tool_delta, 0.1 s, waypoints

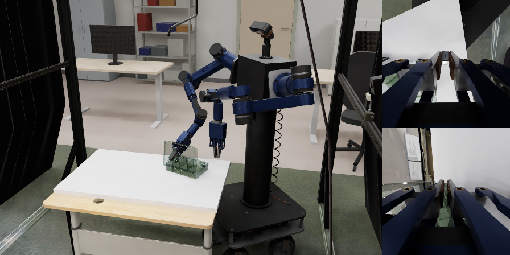R -108 843 1828, -47 34 -82, 12 94 33, 5. L 137 798 1764, 0 100 -1, 86 0 -51, 12. Camera 882, 0 34 94, 100 0 0

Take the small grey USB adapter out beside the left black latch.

R498501499499500500495 L502503500500500494494
